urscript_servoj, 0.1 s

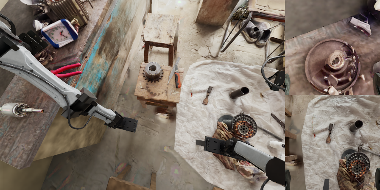R joints -12 77 99 -84 -5 -11, 276 -352 311, 49 -1 -87, 0 -100 2, 98. L joints 61 99 144 -90 0 -1, 173 629 420, 33 62 -71, 89 -46 1, 96. Camera -16 73 786, 27 17 -95, 23 -97 -11
servoj([-0.2111, 1.3386, 1.7277, -1.4586, -0.0921, -0.1934]) # right
rq_move(0) # right
servoj([1.0713, 1.7328, 2.5165, -1.5750, -0.0030, -0.0198]) # left
rq_move(5) # left

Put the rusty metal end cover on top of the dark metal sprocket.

servoj([1.0722, 1.7260, 2.4920, -1.6087, 0.0128, 0.0011]) # left
rq_move(0) # left
